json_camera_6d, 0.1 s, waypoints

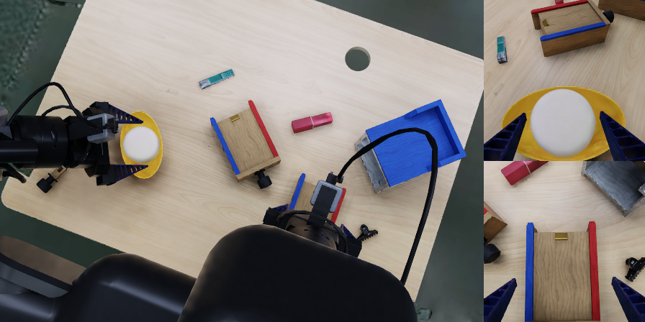R 129 100 1153, 17 -32 93, 94 35 -5, 102. L -186 -31 1189, 82 -1 58, 13 98 -17, 82. Camera 1226, 0 -16 -99
{"right": {"position": [0.129, 0.100, 1.153], "rotation": [0.305, -0.883, -0.358, 0.937, 0.346, -0.054], "gripper": 0.102}, "left": {"position": [-0.186, -0.031, 1.189], "rotation": [0.563, -0.210, -0.799, 0.129, 0.978, -0.166], "gripper": 0.082}}

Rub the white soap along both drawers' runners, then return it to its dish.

{"right": {"position": [0.129, 0.100, 1.153], "rotation": [0.301, -0.883, -0.361, 0.937, 0.344, -0.060], "gripper": 0.103}, "left": {"position": [-0.187, -0.031, 1.191], "rotation": [0.570, -0.210, -0.795, 0.129, 0.978, -0.165], "gripper": 0.043}}
